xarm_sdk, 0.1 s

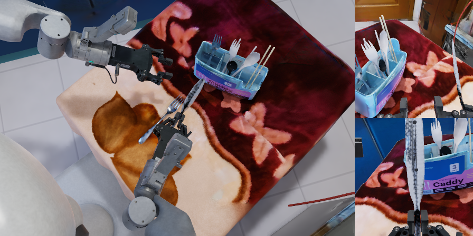R 384 23 145, 82 51 -25, 46 -85 -24, 7. L 420 122 222, 68 -62 -39, -61 -78 18, 33. Camera 218 -186 1020, 18 23 -96, 79 -61 0
right.set_servo_cartesian([383.6, 22.8, 145.5, -136.6, -69.7, -13.3])
right.set_gripper_position(89)
left.set_servo_cartesian([420.3, 121.8, 221.9, 155.3, -64.5, -15.5])
left.set_gripper_position(394)

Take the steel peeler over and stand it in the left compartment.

right.set_servo_cartesian([403.5, 29.1, 156.2, -120.2, -75.0, -26.6])
right.set_gripper_position(0)
left.set_servo_cartesian([423.5, 103.6, 229.3, 148.5, -68.3, -13.3])
left.set_gripper_position(401)
